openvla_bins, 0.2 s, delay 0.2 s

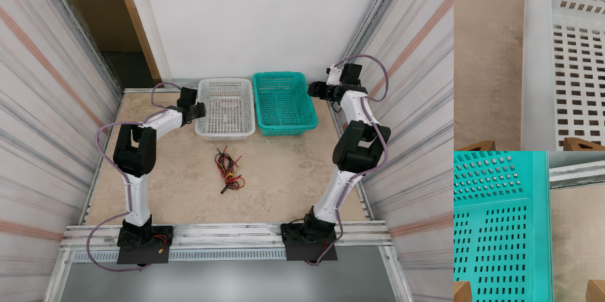R 398 -267 921, -18 -34 93, 97 10 22, 54. L -137 -197 991, 14 -28 95, 97 -13 -18, 31. Camera 851, -1 -49 -87

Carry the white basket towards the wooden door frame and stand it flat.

125 136 117 128 128 128 150 128 128 128 128 128 129 0
